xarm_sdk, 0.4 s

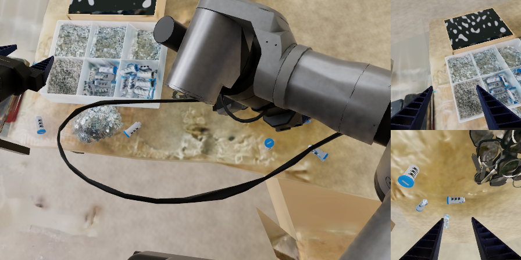R 377 -280 58, 3 -44 -90, 99 16 -5, 50. L 424 223 111, 74 -11 -67, -22 -97 -7, 77. Camera 173 -202 715, 21 16 -97, 11 -98 -14
right.set_servo_cartesian([376.7, -280.4, 58.1, -177.0, 26.2, 100.3])
right.set_gripper_position(415)
left.set_servo_cartesian([423.9, 223.1, 111.1, -173.6, -47.8, -17.4])
left.set_gripper_position(632)

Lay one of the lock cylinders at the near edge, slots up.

right.set_servo_cartesian([373.4, -285.2, 22.9, -176.9, 25.0, 100.4])
right.set_gripper_position(409)
left.set_servo_cartesian([374.2, 230.2, 83.7, -167.4, -21.8, -41.3])
left.set_gripper_position(625)
